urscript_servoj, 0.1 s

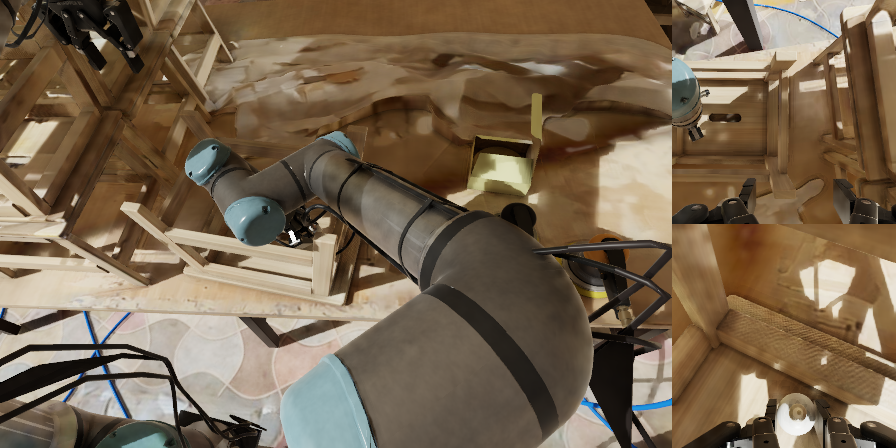R joints 136 -48 73 -107 -112 -68, 468 218 48, 17 -37 -91, -91 -42 0, 34. L joints 95 -83 68 -75 -90 6, 513 488 420, 0 0 -100, 1 100 0, 65. Camera 77 -3 761, 50 21 -84, 22 -97 -11
servoj([2.3672, -0.8320, 1.2766, -1.8634, -1.9612, -1.1783]) # right
rq_move(156) # right
servoj([1.6623, -1.4528, 1.1892, -1.3084, -1.5713, 0.1117]) # left
rq_move(65) # left

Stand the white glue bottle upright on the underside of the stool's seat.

servoj([2.3672, -0.8431, 1.2666, -1.8434, -1.9612, -1.1783]) # right
rq_move(97) # right
rq_move(64) # left
